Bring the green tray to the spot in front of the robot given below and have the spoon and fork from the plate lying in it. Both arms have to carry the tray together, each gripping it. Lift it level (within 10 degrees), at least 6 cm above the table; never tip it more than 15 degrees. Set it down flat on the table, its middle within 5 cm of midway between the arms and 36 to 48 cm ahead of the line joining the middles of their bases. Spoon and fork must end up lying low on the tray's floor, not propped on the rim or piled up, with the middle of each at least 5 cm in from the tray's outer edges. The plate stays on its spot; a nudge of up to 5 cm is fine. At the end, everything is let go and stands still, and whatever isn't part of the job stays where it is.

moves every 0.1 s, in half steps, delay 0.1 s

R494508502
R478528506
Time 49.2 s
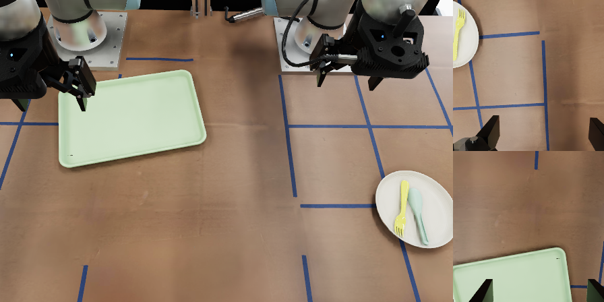C560 R436620338496600499400496493087 L557619354501600506400501506088

R456558512500496500500
R428594524500494498500
R402628540500490498500
R382660559502488498500
R372684583502486498500
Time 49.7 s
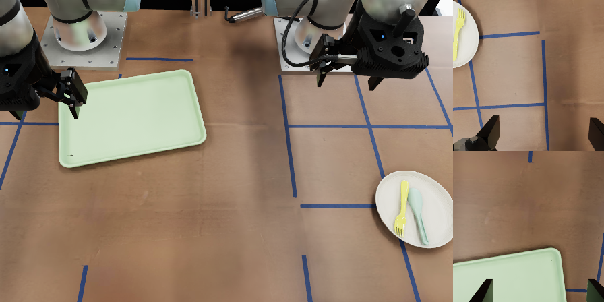C560 R428631340496600499400496491087 L557619354501600506400501506088

R367702609502486496500
R400658591500488498500
R407660608500488496500
R417658622500488498500
R423664640500488496500
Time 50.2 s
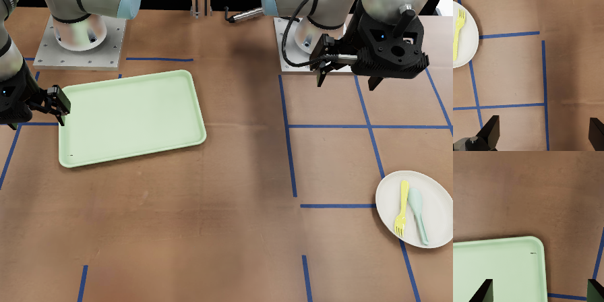C560 R410657354498600500401498484087 L557619354501600506400501506088

R435660648500488498500
R449646644500488498500
R465620628498490498500
R480588598498492498500
R488556564
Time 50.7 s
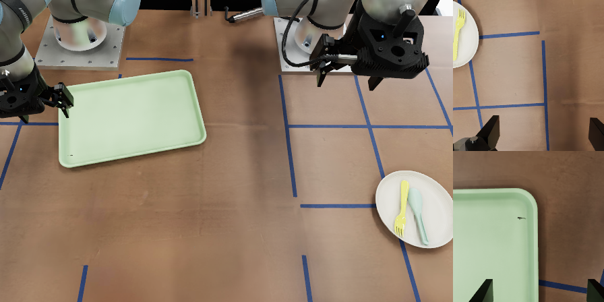C560 R401680374499600500402499478087 L557619354501600506400501506088

R494532536
R498516518
R498506508
hold
hold
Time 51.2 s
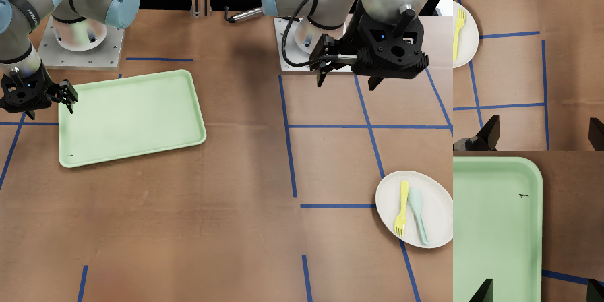C560 R400686381500600500403500476087 L557619354501600506400501506088

hold
L492506500
L472526500500498500500
L438554500498494498500
L398588503498490498500
L358622515496486498500
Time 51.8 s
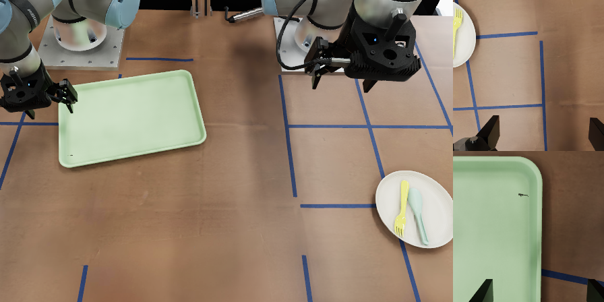C560 R400686381500600500403500476087 L554621354501600506400501505088

L324652533496482498500
L296678559494478498500
L336642555496482500500
L328654581496482500500
L323660607496480500500
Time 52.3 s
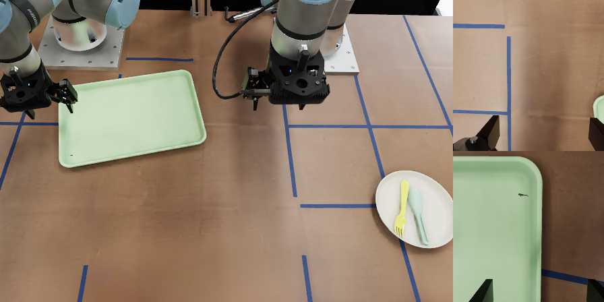C560 R400686381500600500403500476087 L529643358502600503400502496088

L360628591496484500500
L353640619496482500500
L357644641496482500500
L357652667496480502500
L391620637498486502500
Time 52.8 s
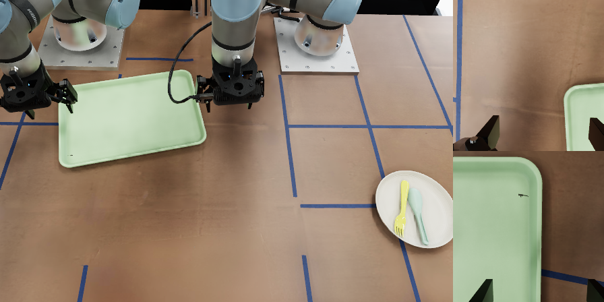C560 R400686381500600500403500476087 L506664374502600501401502486088

L405612644498486502500
L423598636498486502500
L437588628498488502500
L453570604498490500500
L470546572500494500500
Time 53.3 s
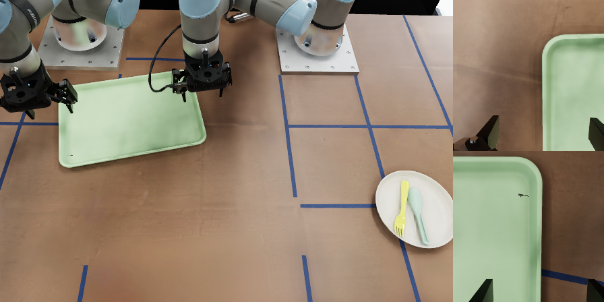C560 R400686381500600500403500476087 L492681395501600500402501479088

L484528544
L492514522
L496508510
L498504506
hold
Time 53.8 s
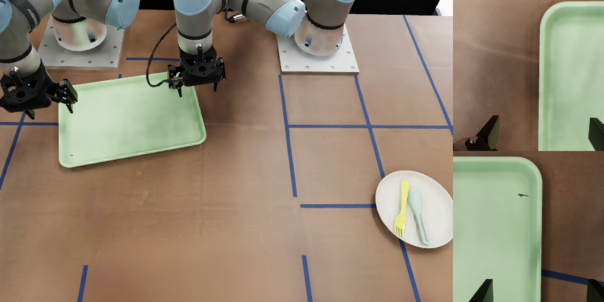C560 R400686381500600500403500476087 L489685402501600500403501477088

hold
hold
hold
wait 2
R500512500500500500460 L498510500498500500460
R500524500500500500460 L498522502498500500460
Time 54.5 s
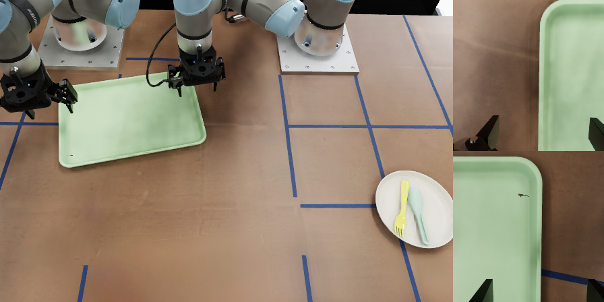C560 R400686381500600500403500476087 L489686403501600500403501477088

R500534502500500500460 L496534504500500500460
R500542502 L496540504
R500544502500500500460 L498544504500500500460
R500546502500500500473 L498544504500500500471
R500544502500500500488 L498544502500500500486
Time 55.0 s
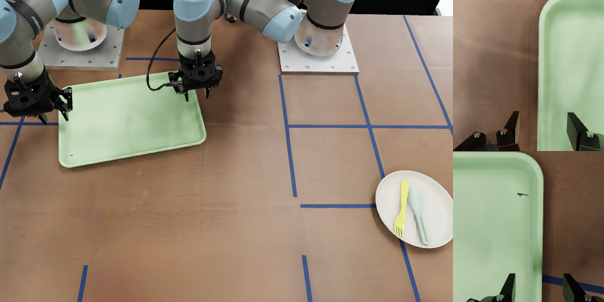C560 R399690381500600499403500476048 L488690403501600500403501477049

R500534502500500500489 L500534502500500500488
R500530500500500500489 L500530500500500500488
R500528500502500500495 L500528500500500500494
R500524500502500500490 L500522500500500500490
R500520500500500500490 L500518500500500500490
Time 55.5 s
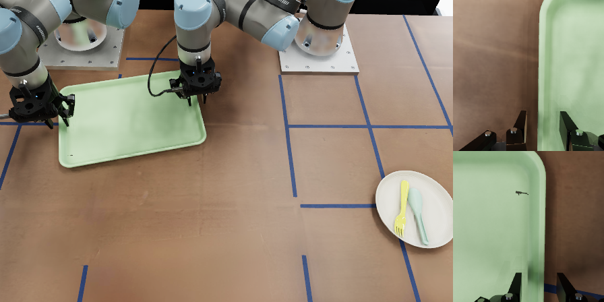C560 R399696381500600500403500476035 L488696404501600500403501477035

R500514502500500500486 L500512500500500500486
R500510502500500500488 L500508500500500500488
R500504502500500500486 L500506500500500500486
R500502500500500500489 L500502500500500500489
R500500500500500500487 L500500500500500500487
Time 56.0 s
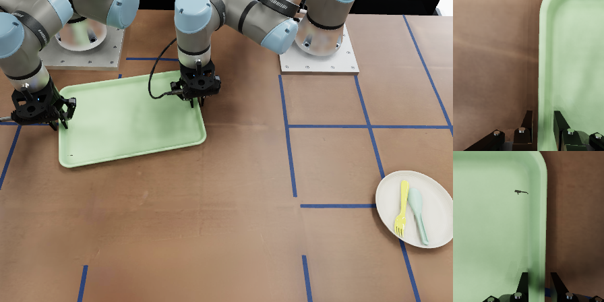C560 R399698381500600500403499476021 L488698404501600500403501477022

R500498500500500500490 L500498500500500500490
R500496500500500500486 L500494500500500500485
R500494500500500500488 L500494500500500500488
R500492500500500500488 L500490500500500500487
R500490500500500500488 L500488498500500500488
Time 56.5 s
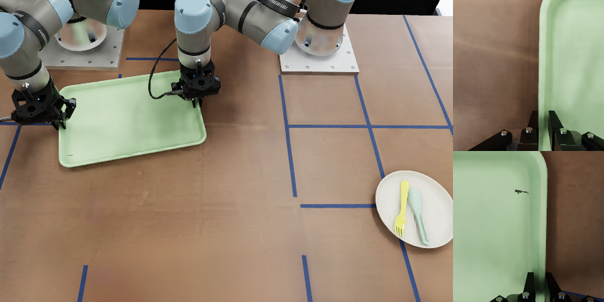C560 R399698381500600500403500476012 L488698404501600500403501477012

R500484498500500500488 L500484498500500500488
R500480498 L500480498
R500472498 L500470498
R500464498 L498462498
R498456498 L498454498
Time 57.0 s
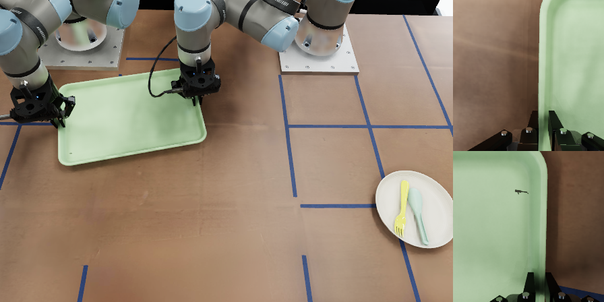C560 R400695381500600500403500476012 L488696404501600501403501477012

R498464498 L498462498
R498474498 L498472498
R500484498 L498482498
R500490496 L500488498
R500494496 L500492498
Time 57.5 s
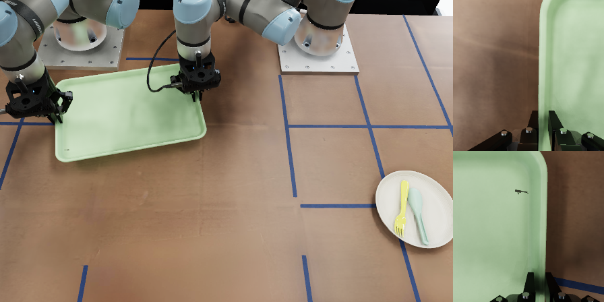C560 R399691381500600500403500476012 L488691404501600501403501477012

R500496496 L500496498
R500496498
hold
hold
hold
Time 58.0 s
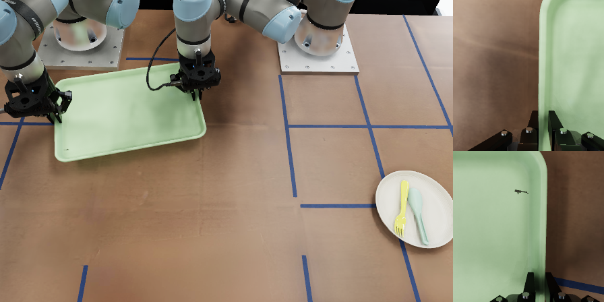C560 R399690381500600500403500476012 L488690404501600500403501477012

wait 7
R500490500 L500488500
R502478500 L500476500
R502466500 L500464500
R500464496 L500462498
R504460494 L504458494
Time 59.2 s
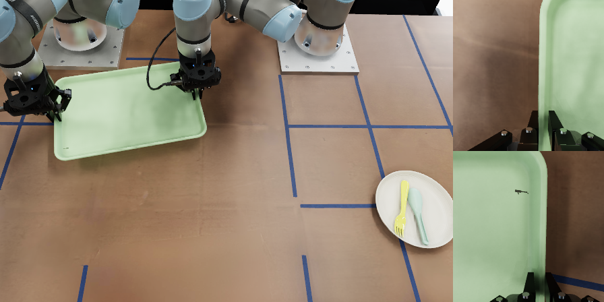C560 R400688381500600500403500476012 L488689404501600501403501477012

R508458492 L508456492
R510456490 L510454490
R510462490 L510460490
R516466486 L516464486
R522468482 L522466482
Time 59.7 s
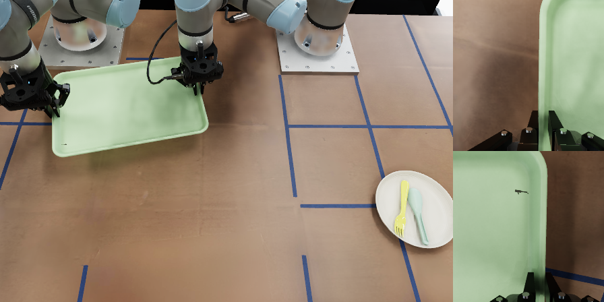C560 R401683380500600500403500476012 L490683403501600501403501477012

R526470480 L526468480
R524476480 L524474482
R528480480 L528478480
R530486478 L530484478
R534490476 L534488476
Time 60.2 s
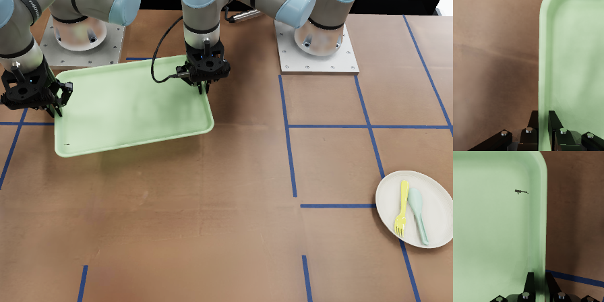C560 R405679378500600500403500476012 L493679401501600501403501477012

R530494478 L530490478
R532496476 L532492476
R534496476 L534494476
R536498474 L536496474
R532498478 L532496478
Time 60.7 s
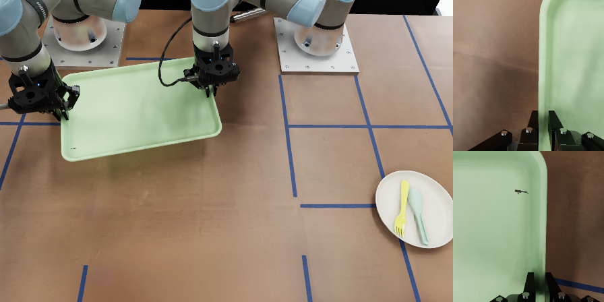C560 R410678375500600500403500476012 L498678397501600501403501477012

R534498476 L534496478
R534498476 L534496476
R538498474 L538496474
R532498476 L532496478
R534498476 L534496476
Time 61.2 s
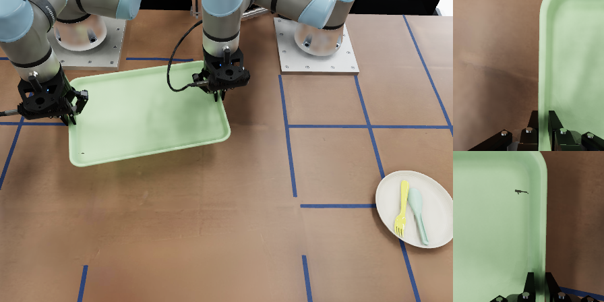C560 R415678371500600500403500476012 L504678394501600501403501477012

R534498476 L534496476
R536500474 L536496474
R532500476 L532496478
R532500476 L534496476
R534498476 L534496476
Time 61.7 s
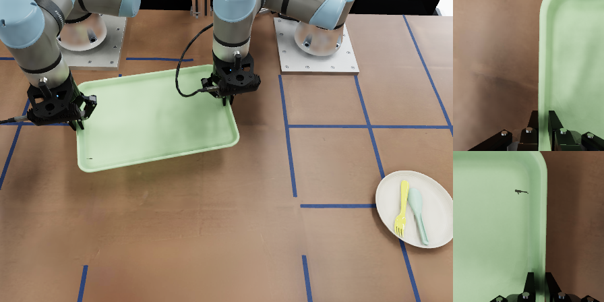C560 R420678368500600500403500476012 L509678391501600501403501477012

R536498474 L536496474
R532498476 L532496478
R534498476 L534496476
R534500476 L534496476
R536500474 L538496474
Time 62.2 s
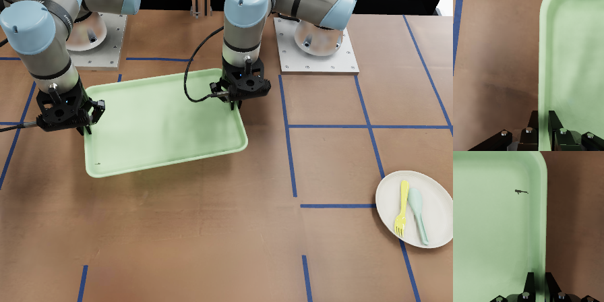C560 R425678365500600500403500476012 L514678387501600501403501477012

R532500476 L532496478
R534500476 L534496478
R534498476 L534498476
R536498474 L538498474
R532498476 L532498478
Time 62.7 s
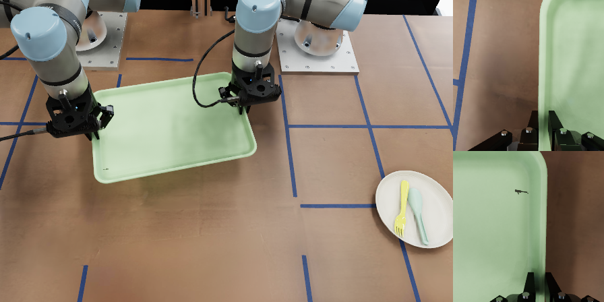C560 R431678362500600500403500476012 L519678384501600501403501477012

R534498476 L534496476
R534498476 L534496476
R536500474 L538496474
R532500476 L532496478
R534500476 L534498478
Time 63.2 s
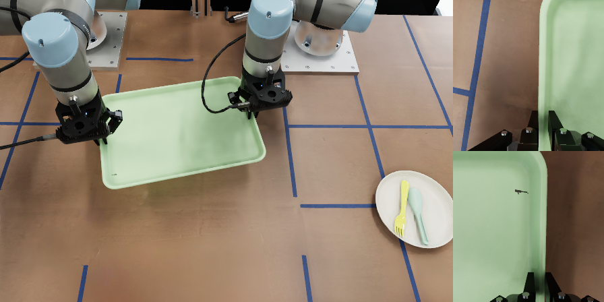C560 R436678358500600500403500476012 L525678381501600501403501477012

R534502476 L534498478
R536502474 L538500476
R532502478 L532500478
R532506476 L532504478
R532510476 L534510478
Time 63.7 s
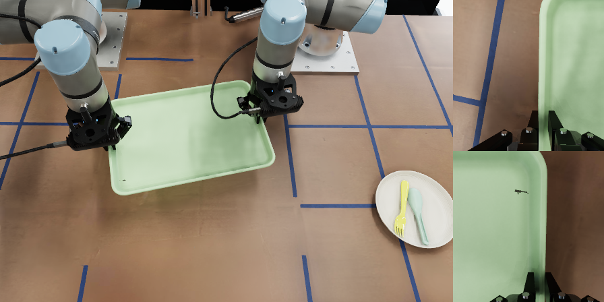C560 R441678355500600500403500476012 L530678377501600501403501477012

R534514476 L534514476
R530514478 L530514480
R526520480 L526520482
R524526482 L524526484
R522532484 L522532484
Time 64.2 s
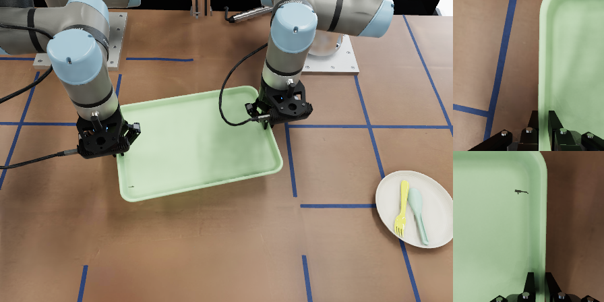C560 R446681352500600500403500476012 L535680374501600501403501477012

R518530486 L518528486
R514534488 L514532488
R510538490 L510536492
R508542492 L508542494
R504538494 L506536496
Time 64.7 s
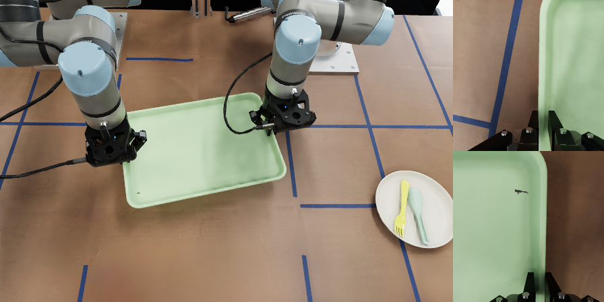C560 R448685350500600500403500476012 L537685373501600500403501477012

R502540498 L504538498
R502542498 L502540498
R500544498 L502544498
R500538498 L502538498
R500536500 L500534498
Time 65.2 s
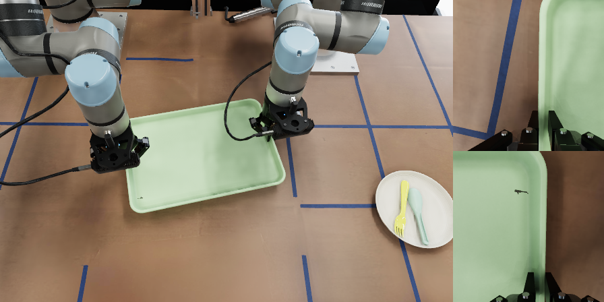C560 R449692350500600500403500476012 L538691372501600500403501477012

R500532500 L500530500
R500528500 L500526500
R500522500 L500522500
R498518500 L500516498
R498512500 L500512498
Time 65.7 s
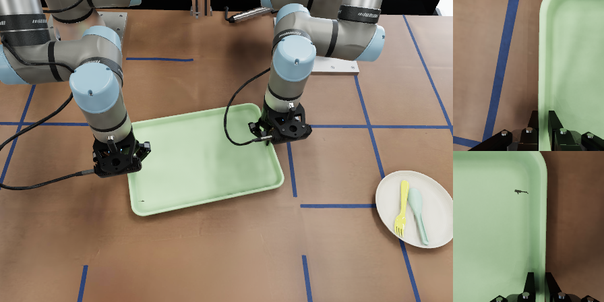C560 R449696350500600500403500476012 L538696372501600500403501477012

R498508498500500500522 L500506498498500500520
R498504498500500500522 L500504498498500500520
R500502498500500500522 L500500498498500500520
R500498500500500500522 L500496498500500500520
R500486500500500500519 L500484500500500500518
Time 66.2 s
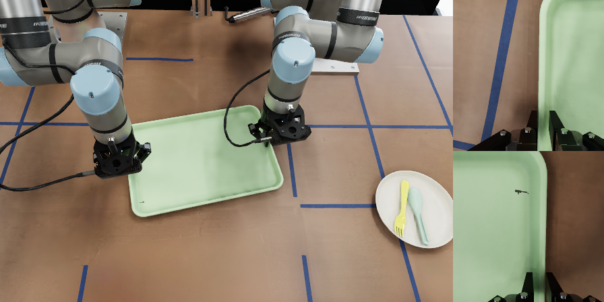C560 R449697350500600500403500476023 L538697372500600500403500477022

R500474500 L500472500
R500462498 L500460498
R500454496 L500452498
R500460496 L500460498
R500458498498500500540 L500458498
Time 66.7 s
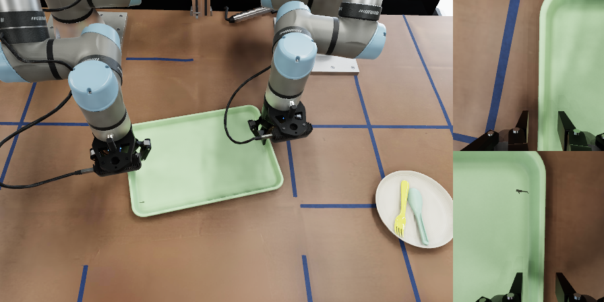C560 R449694350500600500403500476034 L538694372501600500403501477032

R500456498498500500540 L500456498
R500452498498500500540 L500452498
R500450498500500500540 L500450498
R500458498500500500540 L500458498
R500470498500500500529 L500470498
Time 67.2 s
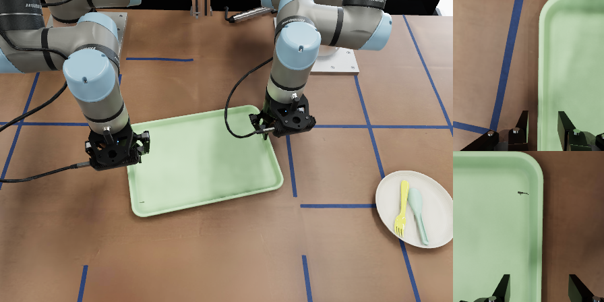C560 R449688350500600500403500476065 L538688372501600500403501477032

R500480498500500500515 L500480498
R500488496500500500514 L500488498
R500492496498500500509 L500492498
R500494496 L500494498
R500496498 L500496498
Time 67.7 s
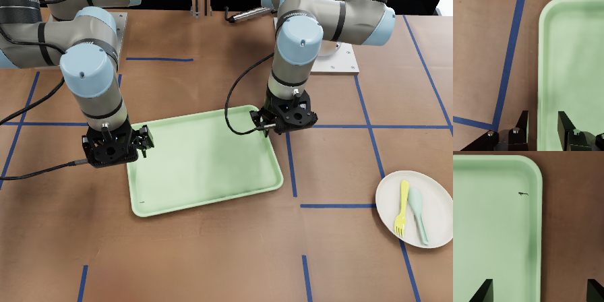C560 R449685350500600500403500476087 L538685372501600500403501477032

hold
hold
hold
hold
hold
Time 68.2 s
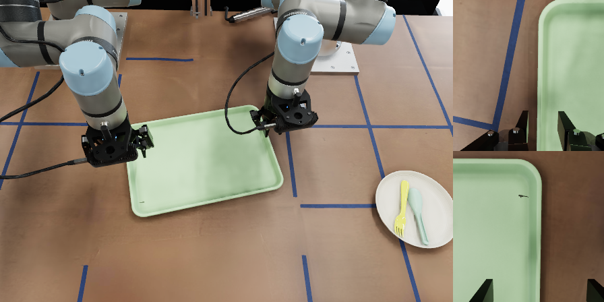C560 R449684350500600499403500476087 L538684372501600500403500477032

hold
L506500492
L522498470500502500500
L548496436500506500500
L583494398500512500500
L623492363500516500500
L663492335500520500500
L705494319500524500500
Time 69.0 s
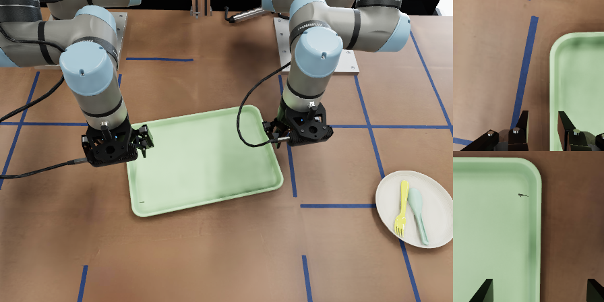C560 R449685350500600499403500476087 L547683361500600500402500481032

L669496359500518500500
L697498361502520500500
L723502367502522500500
L683502399502518500500
L713506401500518500500
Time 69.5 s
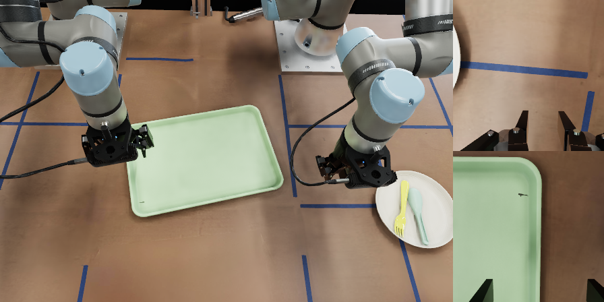C560 R449685350500600500403500476087 L575682337500600500400500492032

L728508411500520500500
L746510419500520500500
L696510441500516500500
L686512455502514500500
L660512469502512500500
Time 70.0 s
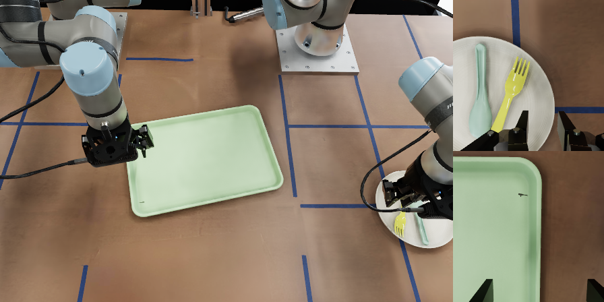C560 R449685350500600500403500476087 L608683324501600499400501502032

L630510479502510500500
L592508486500508500500
L556506492
L528504496
L512504498
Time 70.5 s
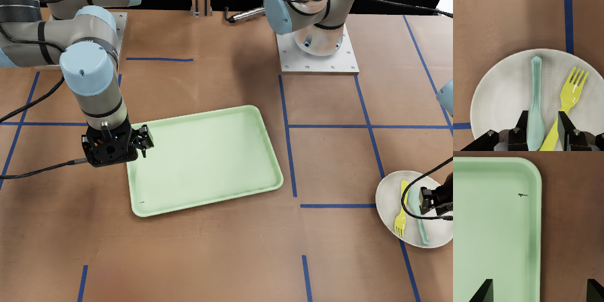C560 R449685350500600500403500476087 L626684321501600500400501506032

L506504500
L502502500
hold
hold
hold
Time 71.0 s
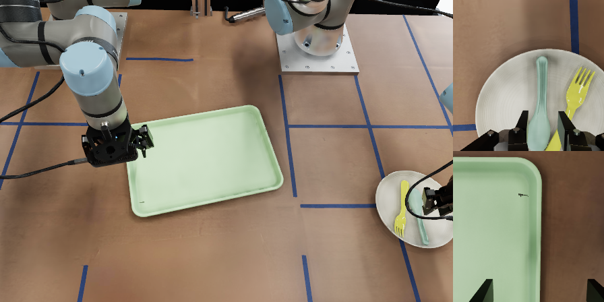C560 R449685350500600500403500476087 L627684321501600499400501507032

hold
R490500500 L498512500500502500500
R482498498 L498524500500504500500
R480498500 L498528502
R476498500 L498536502502508500500
R474496500 L498540502502508500500
R476498500 L500536502502508500500
R474496500 L500540502500506500500
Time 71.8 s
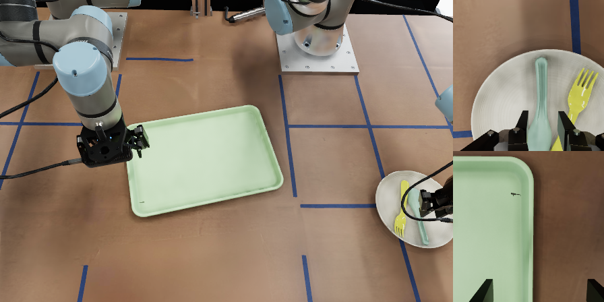C560 R446684349500600500403500476087 L627688321500600500400501510032

R472494502 L500542502
R470494502 L500544502
R468492502 L500542502
R468492502 L500538502
R468490502 L500532502
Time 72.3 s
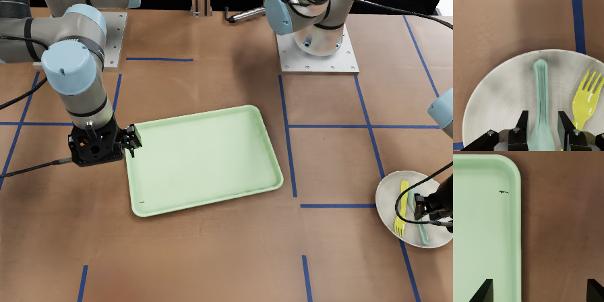C560 R442684349500600499403500476087 L627694321501600499401501512032

R468488502 L500526502
R468488500 L500518502502500500492
R468486500 L500512502502500500492
R466486500 L500508502502500500483
R466484502 L500504500500500500483
